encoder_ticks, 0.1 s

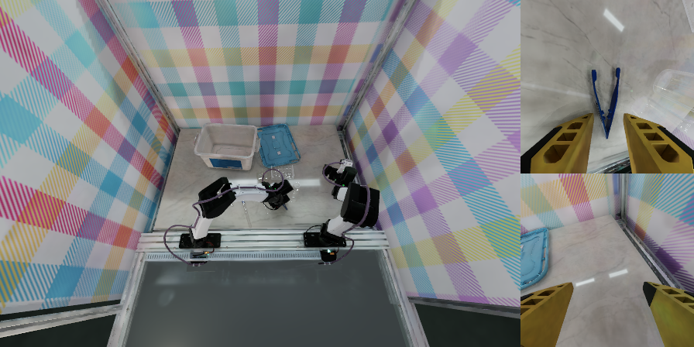R joints -22 88 23 39 -11 3, 366 -419 86, 88 -15 -45, -23 -96 -13, 93. L joints -65 118 75 -23 -1 -93, 199 -113 20, 18 -36 -91, 43 -81 41, 36. Camera -173 -3 963, 51 1 -86, -1 -100 -2
1798,3047,2310,2487,1921,2084,93,1306,3389,2905,1782,2038,990,36

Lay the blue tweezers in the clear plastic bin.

1798,3047,2310,2487,1921,2084,93,1305,3393,2906,1781,2031,986,35
